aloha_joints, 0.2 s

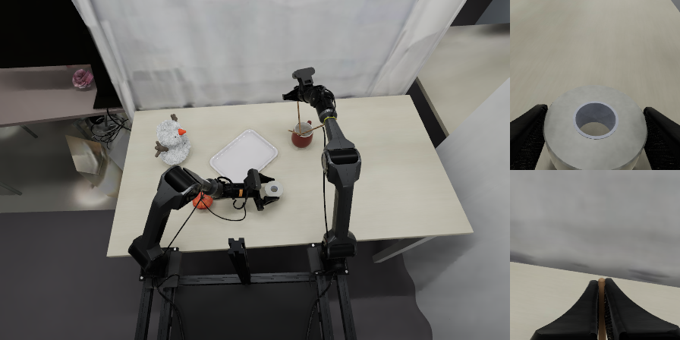R joints 0 127 -113 20 28 -26, 629 -233 215, 80 20 -57, 24 -97 -1, 4. L joints -43 130 -54 45 -56 -14, 256 -118 61, 15 -93 -34, -99 -16 1, 74. Camera -187 -41 1041, 48 -1 -88, -4 -100 -1
[-0.754, 2.275, -0.939, 0.777, -0.971, -0.251, 0.74, 0.005, 2.217, -1.979, 0.351, 0.487, -0.455, 0.04]

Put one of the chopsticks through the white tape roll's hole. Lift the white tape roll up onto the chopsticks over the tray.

[-0.637, 2.225, -0.958, 0.905, -0.943, -0.339, 0.33, 0.010, 2.142, -2.012, 0.385, 0.476, -0.467, 0.00]
